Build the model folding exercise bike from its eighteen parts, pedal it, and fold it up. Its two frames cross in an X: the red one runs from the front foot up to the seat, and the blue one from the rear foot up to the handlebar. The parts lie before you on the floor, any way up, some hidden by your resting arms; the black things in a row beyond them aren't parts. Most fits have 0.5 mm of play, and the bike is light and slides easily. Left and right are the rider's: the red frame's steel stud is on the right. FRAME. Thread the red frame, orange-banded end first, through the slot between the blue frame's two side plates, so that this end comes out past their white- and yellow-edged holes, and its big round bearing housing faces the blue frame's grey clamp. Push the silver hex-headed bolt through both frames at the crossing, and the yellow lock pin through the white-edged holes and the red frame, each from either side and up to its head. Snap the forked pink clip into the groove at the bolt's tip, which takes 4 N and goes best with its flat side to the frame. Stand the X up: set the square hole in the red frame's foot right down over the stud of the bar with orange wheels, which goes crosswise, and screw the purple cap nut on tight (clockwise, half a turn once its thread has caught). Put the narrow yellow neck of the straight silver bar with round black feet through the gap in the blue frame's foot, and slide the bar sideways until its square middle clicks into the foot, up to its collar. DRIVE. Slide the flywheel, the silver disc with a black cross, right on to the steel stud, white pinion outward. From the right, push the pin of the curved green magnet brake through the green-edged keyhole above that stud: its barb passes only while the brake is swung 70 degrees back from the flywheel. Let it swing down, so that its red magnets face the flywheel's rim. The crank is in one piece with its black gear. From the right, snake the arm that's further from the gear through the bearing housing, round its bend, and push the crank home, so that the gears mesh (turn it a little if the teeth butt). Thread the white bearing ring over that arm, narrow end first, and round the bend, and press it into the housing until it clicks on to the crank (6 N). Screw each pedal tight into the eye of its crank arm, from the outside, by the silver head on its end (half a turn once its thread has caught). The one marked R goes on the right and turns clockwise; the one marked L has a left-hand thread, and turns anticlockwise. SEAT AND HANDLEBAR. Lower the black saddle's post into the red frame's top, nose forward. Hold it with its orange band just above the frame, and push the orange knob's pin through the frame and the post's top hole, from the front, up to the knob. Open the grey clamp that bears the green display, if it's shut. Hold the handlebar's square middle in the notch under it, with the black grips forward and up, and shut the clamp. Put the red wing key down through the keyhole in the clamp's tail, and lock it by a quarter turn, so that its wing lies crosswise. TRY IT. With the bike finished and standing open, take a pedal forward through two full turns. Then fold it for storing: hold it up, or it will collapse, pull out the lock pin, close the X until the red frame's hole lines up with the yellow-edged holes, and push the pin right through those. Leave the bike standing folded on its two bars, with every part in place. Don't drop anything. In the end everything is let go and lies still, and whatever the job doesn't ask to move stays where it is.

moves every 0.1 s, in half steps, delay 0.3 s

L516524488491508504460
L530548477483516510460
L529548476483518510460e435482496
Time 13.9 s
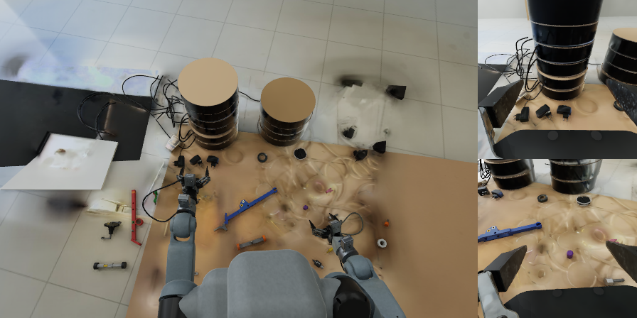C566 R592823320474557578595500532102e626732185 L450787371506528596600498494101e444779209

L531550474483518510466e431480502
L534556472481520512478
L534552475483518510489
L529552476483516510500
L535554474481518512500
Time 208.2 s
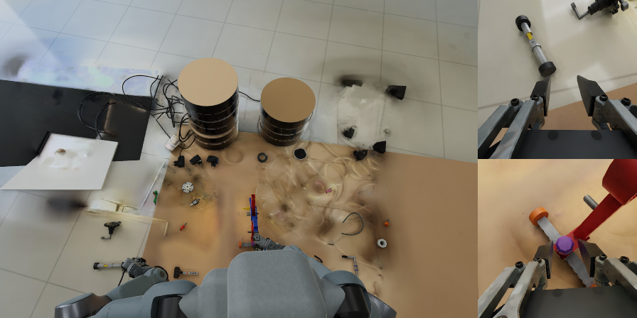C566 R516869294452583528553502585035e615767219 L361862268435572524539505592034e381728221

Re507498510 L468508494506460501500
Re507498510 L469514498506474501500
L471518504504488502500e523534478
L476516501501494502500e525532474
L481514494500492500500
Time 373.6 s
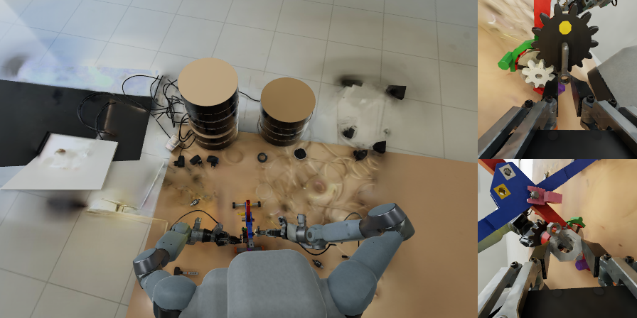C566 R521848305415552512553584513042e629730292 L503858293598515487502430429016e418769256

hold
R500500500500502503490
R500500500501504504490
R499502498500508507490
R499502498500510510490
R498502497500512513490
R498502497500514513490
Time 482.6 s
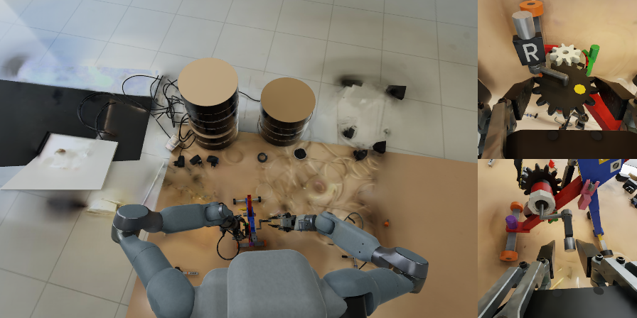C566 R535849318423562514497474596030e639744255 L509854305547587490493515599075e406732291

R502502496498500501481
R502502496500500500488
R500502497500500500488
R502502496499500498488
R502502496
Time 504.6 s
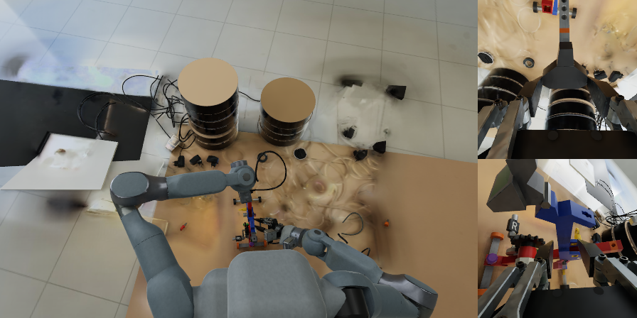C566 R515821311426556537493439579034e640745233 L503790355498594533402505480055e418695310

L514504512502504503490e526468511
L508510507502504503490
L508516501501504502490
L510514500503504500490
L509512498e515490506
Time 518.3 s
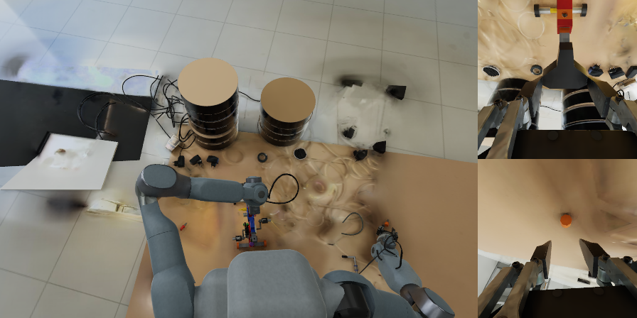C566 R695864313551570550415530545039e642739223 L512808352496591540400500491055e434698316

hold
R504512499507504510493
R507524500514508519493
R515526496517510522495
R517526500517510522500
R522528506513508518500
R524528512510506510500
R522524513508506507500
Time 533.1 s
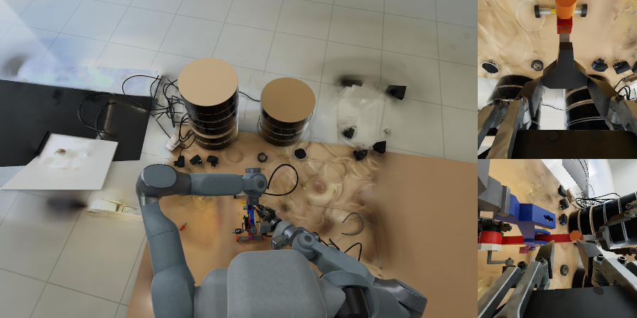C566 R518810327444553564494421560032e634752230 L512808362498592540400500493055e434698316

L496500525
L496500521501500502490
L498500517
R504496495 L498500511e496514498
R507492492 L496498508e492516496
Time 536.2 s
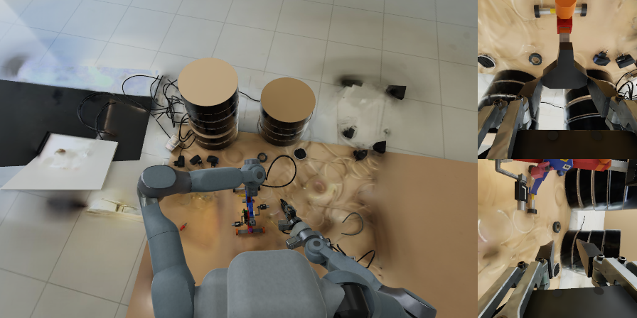C566 R554827338469548582482412545032e636747221 L511808370497592540400500493055e433701316

R716592388512490443500e497474450
R700584357505484444500e497472450
R680576330498478447500e496470451
R658564311492472453500e495470454
R640552297486468458500e496468458
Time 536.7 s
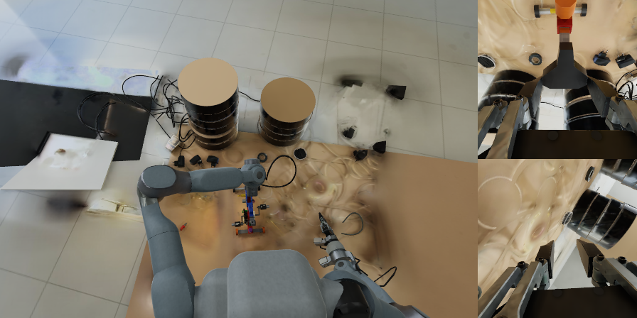C566 R607849323487539591442423525032e636742209 L511808370497592540400500493055e433701316

R622540293481470464500e496468461
R603526297478472474500e496470465
R585514313477476480500e497474472
R570506340480480483500e499476478
R549500378484486489500e498484484
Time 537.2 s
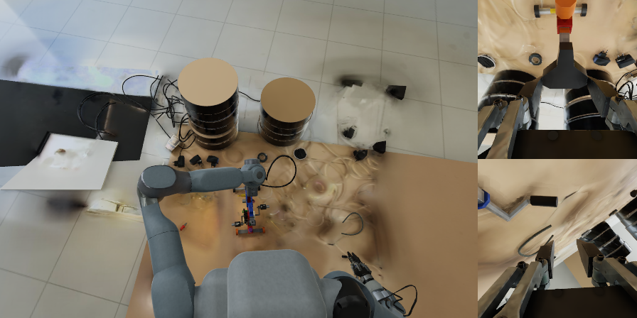C566 R639861276477551583414450508032e635735199 L511808370497592540400500493055e433701316

R529500426488492494500e498490491
R516500468495498496500e499496496
R507500492
R502500496
R502500496
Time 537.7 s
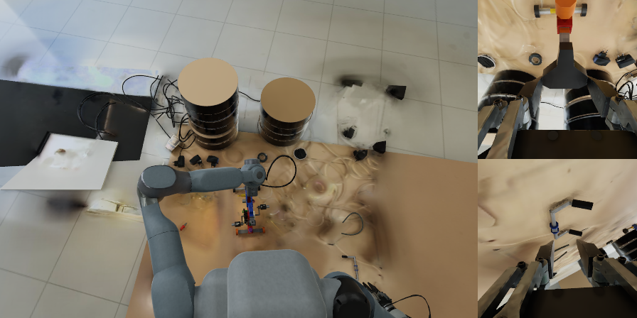C566 R651862246472564572409459501032e634730194 L511808370497592540400500493055e433701316

hold
hold
R500502497
R500502497
R500500497
R500500497
R500500497
R500500497
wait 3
R498530504498500501489
R496556508500498503489
R496546508501500502492
R501536512
R495536514
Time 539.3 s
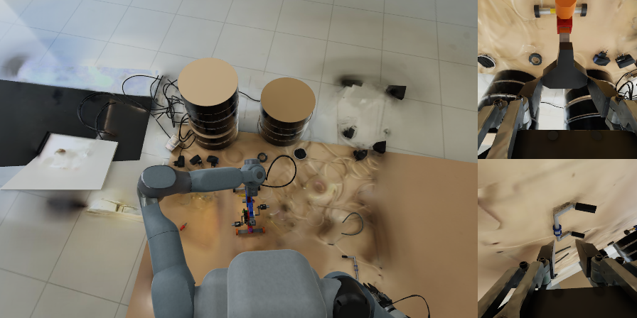C566 R651865246472564571409459501026e633733195 L511808370497592540400500493055e433701316

R492534519
R494528515
R498516507
R495512506
R493512508e487516502
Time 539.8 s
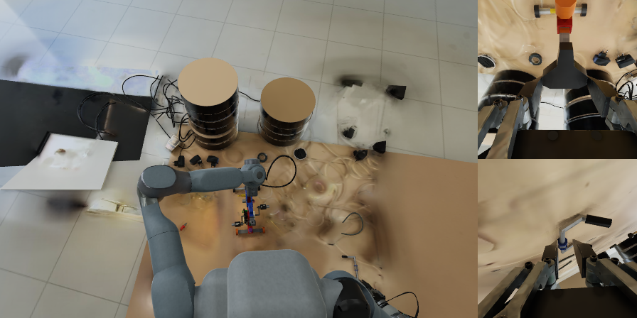C566 R649874249472564572409459501021e628745200 L511808370497592540400500493055e433701316

R493512510e487518502
R502508513
R502508513
R498510511
R498508507
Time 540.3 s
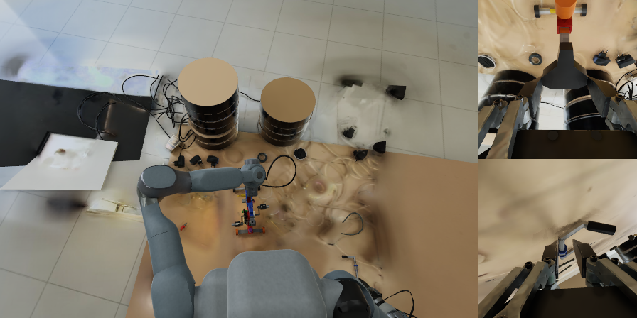C566 R648877251471564572409459500021e626748201 L511808370497592540400500493055e433701316

R497508502
R497506500
R499504498
R499502498498498501479
R499502498498498501479
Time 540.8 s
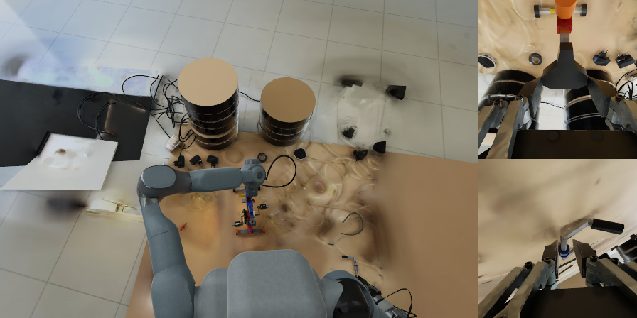C566 R648878254472564572409459501021e626750202 L511808370497592540400500493055e433701316

R500502500498500501488
R500502500498500501493
R500502500500500500493
R500502500500500500493
hold
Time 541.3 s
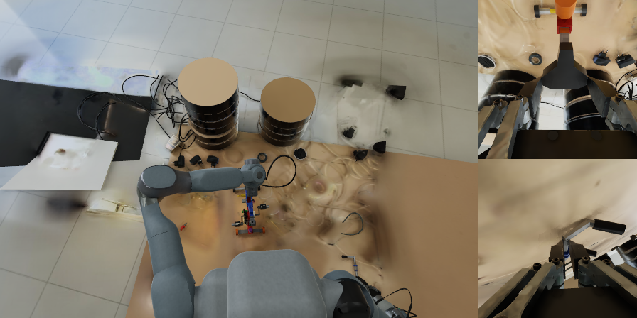C566 R648878253471564572409458501009e626750202 L511808370497592540400500493055e433701316

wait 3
R499472498
R497440500
R497422500
R494422502
R491452502 L500500500500500500514
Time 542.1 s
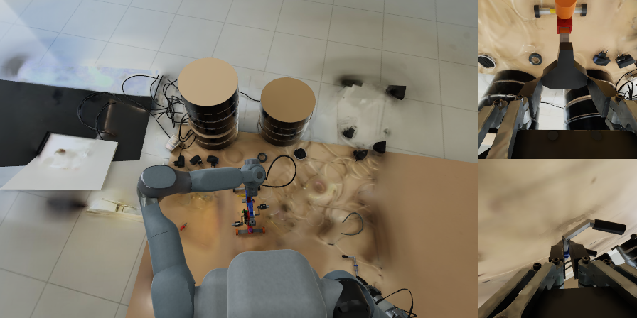C566 R648876253472564572409459501009e627747200 L511808370497592540400500493055e433701316

R494482502 L500500500500500500512
R497496502 L500500500500500500509
hold
hold
hold
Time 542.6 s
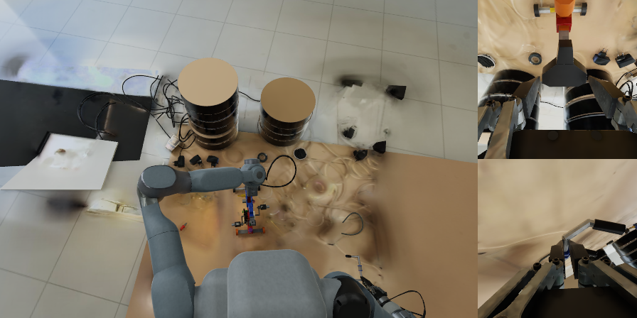C566 R647864253471564571409458501009e634731195 L511808370497591540400500493064e433701316

R501498504
R493460520498488501493 L502460479
R485422536497478502493 L503420460
R477420550497474502493e545420524 L503432450504510489460
R462442546495472506493e533442528 L498468441507516482460
R464450545496474505493 L488494431502516483460
R466452548498474504493 L496496431502516483464
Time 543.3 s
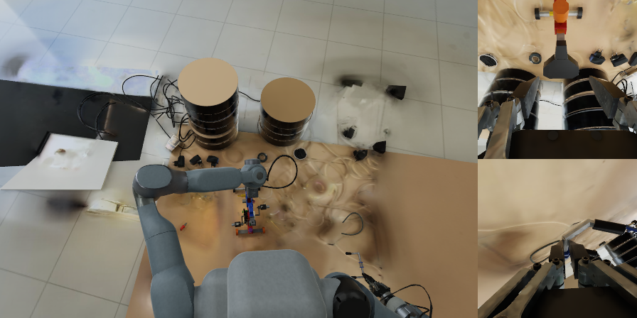C566 R646855258464565567410458493009e639722198 L511799365498591541400501494060e429697315

R457454542496474505493 L491498434504516482475
R456456541496474505493 L491500432503518480490
R471472524498484504493 L494504455500510490500
R468474524497484502493 L494504455500510490500
R458468527495478504493 L494500449504514485500e442518449
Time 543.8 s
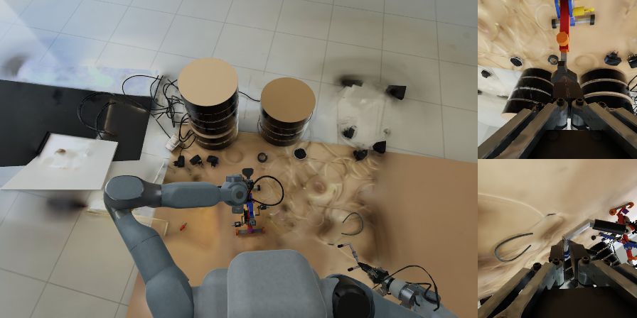C566 R637843269448565555415454474009e647709207 L509795351519588544402517508000e411696305

R449458546496474505493 L487506432501514484500e434520435
R466474528498484504493 L496506451499510488500
R462476523497484502493 L495502454500510487500
R454470525495478504493 L493498448504514485500
R444460545498474504493 L488506434501514484500
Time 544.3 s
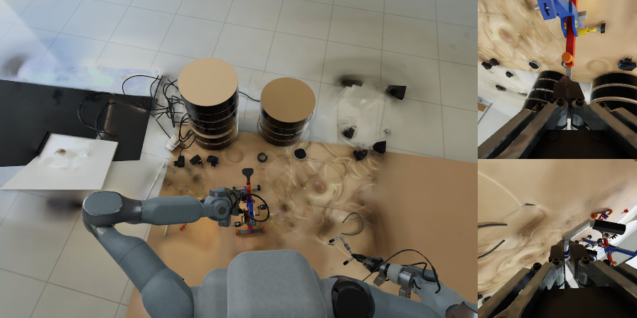C566 R628835277438565543422450462009e652702218 L507795340534583544406528519000e397699293

R463474530500484503493 L492504453500510490500
R460474527498486504493 L491504454500510490500
R449472526495480504493 L493500448502514483500
R438464541499476506493 L488506437501514482500
R458474531501484504493 L491506454500508490500
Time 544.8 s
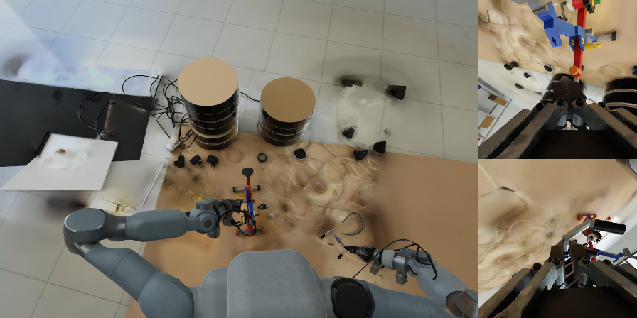C566 R619828284430565530430447452009e653698224 L505794329548577542413538530000e387700279

R459478526500484503493 L491504454500508490500
R448476527497482502493 L495498446504514485500
R436466541498478504493 L488504437500514483500
R456476528500484503493 L490504457499508488500
R456478525500486503493 L488506461500508490500
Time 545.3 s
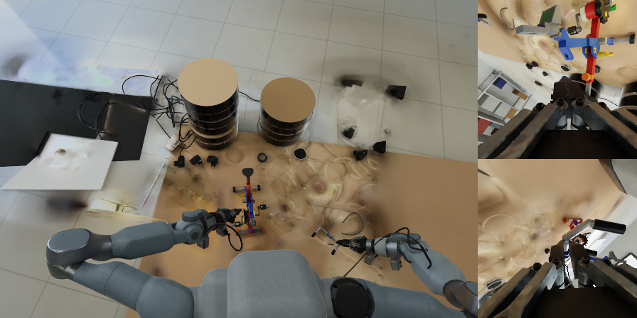C566 R607822290425564517440444443009e654698229 L504793317563568538423548541000e380700264

R448478524495482504493 L493500450504512485500
R434470535499478506493 L485504444502512483500
R455480526501486504493 L488506461500508490500
R456482521498486504493 L499514476500504493500
R445480524497482502493 L515512476503506490500
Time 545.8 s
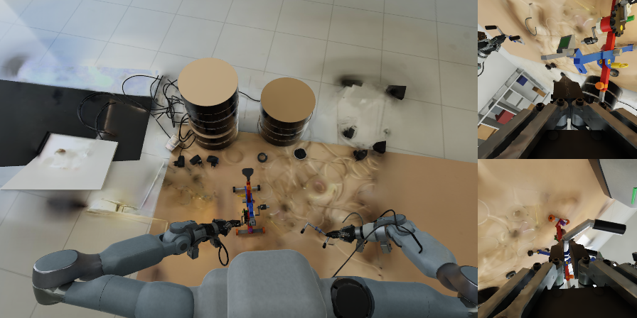C566 R594816297422562503451441436009e654698239 L502792305575558532435556551000e376700250

R434476532497480502493 L517520470500510490500
R456482521500486503493 L512514479500506493500
R457484520500486503493 L502510493e500510497
R444482522497484502493 L500504497e498508491
R433478528497480502493
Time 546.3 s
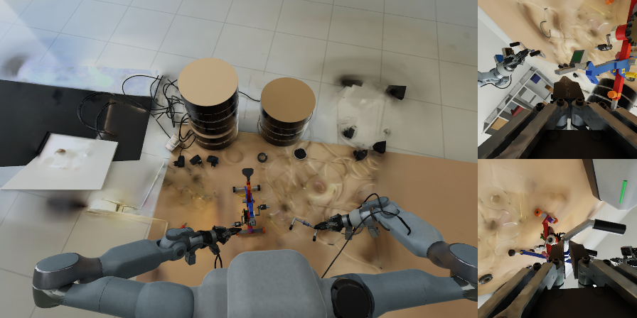C566 R582812303420560491462439431009e653697254 L504794298582550527444561556000e375701248

R457484520500488503493
R457486520500488503493
R446486521497484502493e471490574
R433482528497480502493e461490587
R462490519498488501493
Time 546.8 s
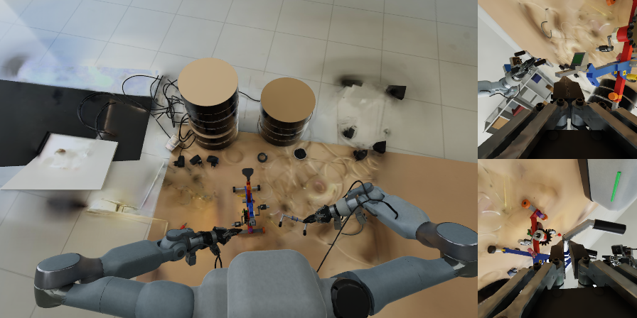C566 R569808309421558480472437428009e649696268 L504795297582550527444561556000e375702248

R462490519498490501493
R447490520497486502493
R430482527498482504493
R457490520498488501493
R459492518498490501493
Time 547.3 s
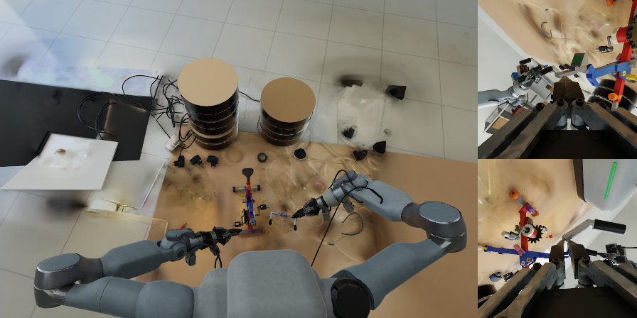C566 R556804314423556469482434427009e642695283 L504795297582550527444561556000e375702248

R446492521497488500493
R431486524497484502493
R456490518500488503493
R459494518498490501493
R450494520498488501493
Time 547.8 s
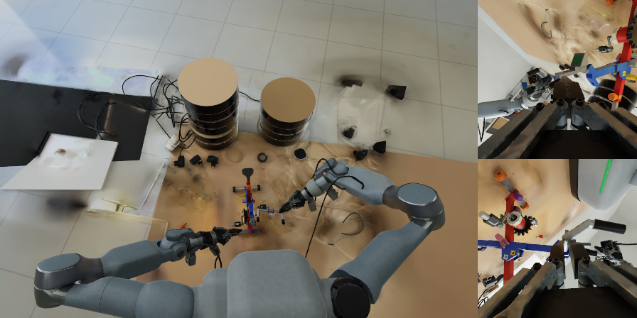C566 R541801319426553458493433427009e632696298 L504795297582550527444561556000e375702248

R443490520500488503493
R456494518498492501493
R476498511e465494526
R483506500500496500493e473496520
R490518493
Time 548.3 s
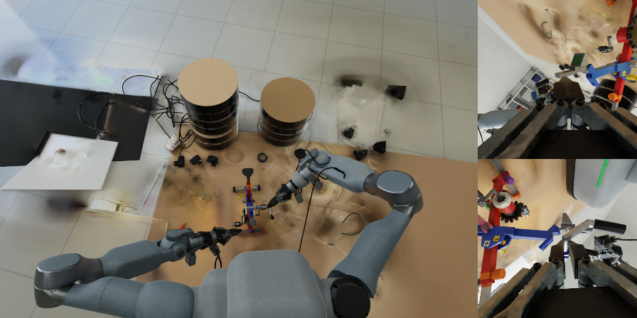C566 R529799323430551450501432427009e621697308 L504795297582550527444561556000e375702248

R488518491500496500493
R490514493
R491512494500496500493
R489510496
R489510496
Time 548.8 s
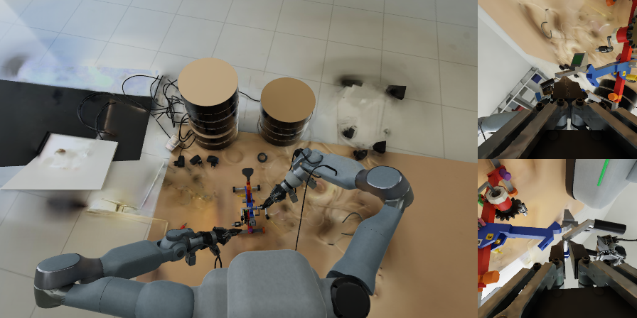C566 R525801322432551448504431428009e615698312 L504795297582550527444561556000e375702248

R489510496498498501493e480498513
R493508498e480496513
R502506499
R504502502
hold
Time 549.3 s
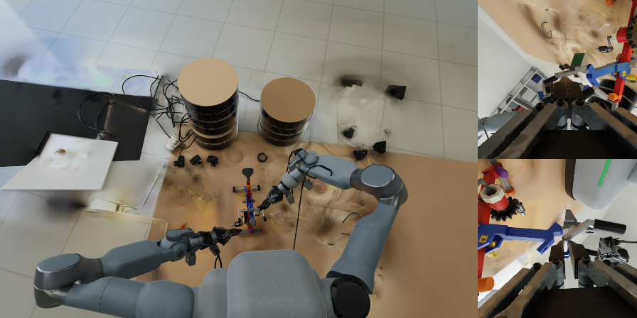C566 R522803321432550446506431428009e613699314 L504795297582550527444561556000e375702248

hold
R501502502500500507493
R502506499500500513493
R504518495498500521493
R506522495497500530493
R508528497497500530493e481560502
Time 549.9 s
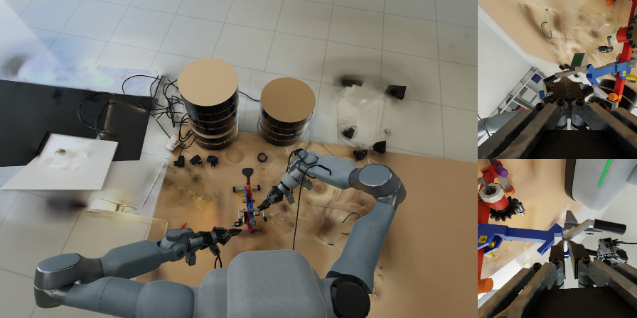C566 R522804321431548446509431428009e611701315 L504795297582550527444561556000e375702248

R508528497499500528493e472558506
R508526494498498521493
R508524494498500514493
R502516499499500508493
R498512501e478504511
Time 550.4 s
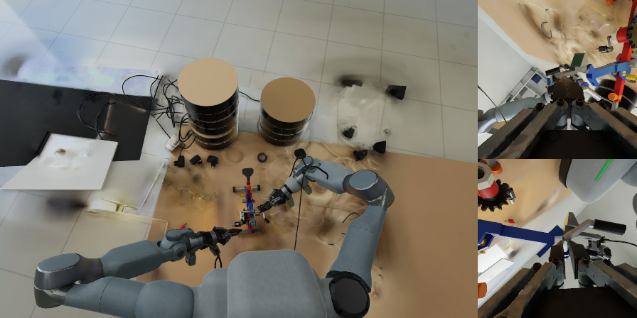C566 R523808319422528444527435429009e608713315 L504795297582550527444561556000e375702248

R497510502e475494514
R503512498
R500506500
R492502499
R493502498501500494493
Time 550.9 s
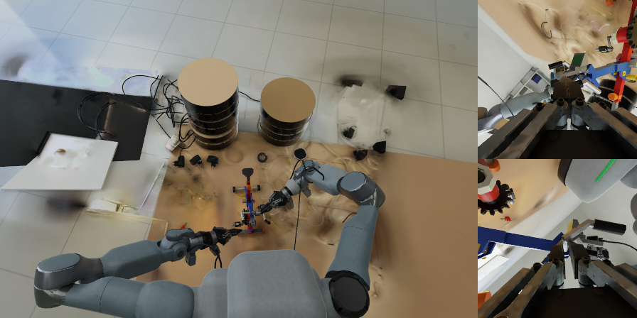C566 R523811319421523444531436430009e604718316 L504795297582550527444561556000e375702248

R496500498501502492493e487470512
R499496498500500487493e486454515
R500496497501498482493
R499494498500500477493
R499494498502500476493
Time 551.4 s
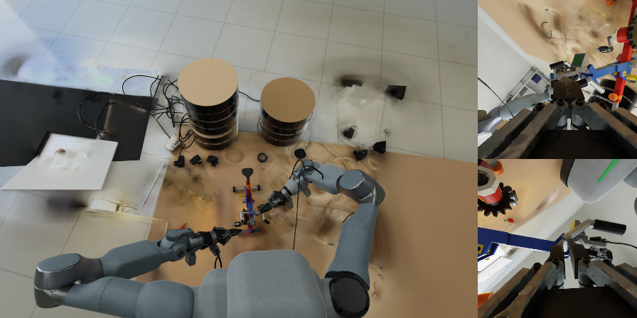C566 R522811319421527445527435429009e603714317 L504795297582550527444561556000e375702248

R499494498504500475493
R499494498502500476493
R500494497502500476493
R500494497504500475493
R500498497502500483493e484462505
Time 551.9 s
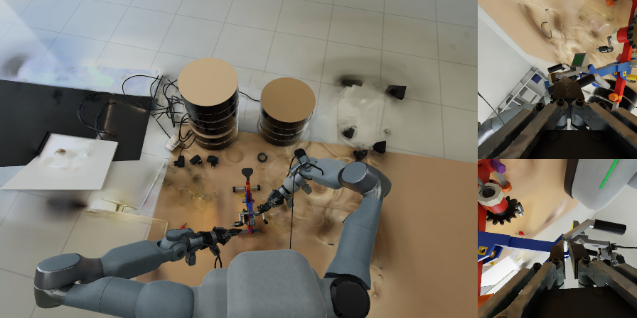C566 R522810319428543445514431429009e601701320 L504795297582550527444561556000e375702248

R502500499
R503506498500500503493
R503506498
R503506498
hold
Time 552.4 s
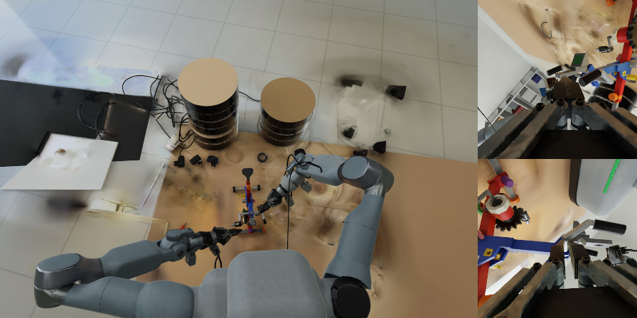C566 R522809319434553446505431427009e599692321 L504795297582550527444561556000e375703248

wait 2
L512508503
L525514506
L533516508498502501500
L533518510
L533518510
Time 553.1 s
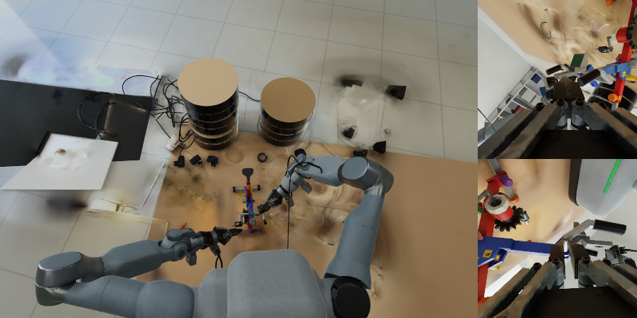C566 R522810319434552446506431428009e599693321 L505796298582550527444561556000e376703250

L532518509
L532518509
L533518510
L520504510
L506490511
